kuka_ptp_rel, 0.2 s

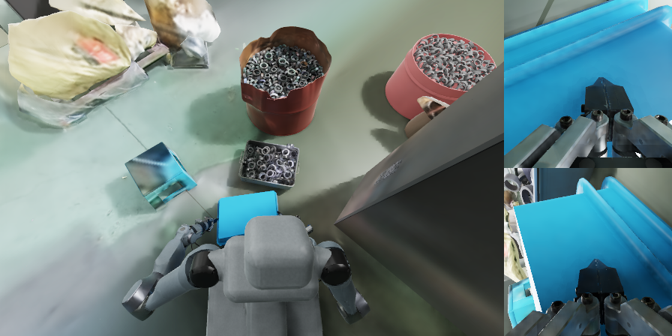R joints -95 66 13 91 94 -9 -12, 307 -116 102, 75 48 -46, -39 -24 -89, 0. L joints 100 -38 -22 -99 -148 14 -21, 273 276 103, 44 -45 -78, 86 -5 51, 0. Camera -2 55 1550, 40 0 -92, -2 -100 0

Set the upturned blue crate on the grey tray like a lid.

R: PTP_REL {A1 -1.99, A2 -0.04, A3 0.59, A4 3.01, A5 0.92, A6 1.23, A7 1.60}
L: PTP_REL {A1 -1.62, A2 0.71, A3 -0.19, A4 -1.16, A5 -0.21, A6 -0.74, A7 -3.55}
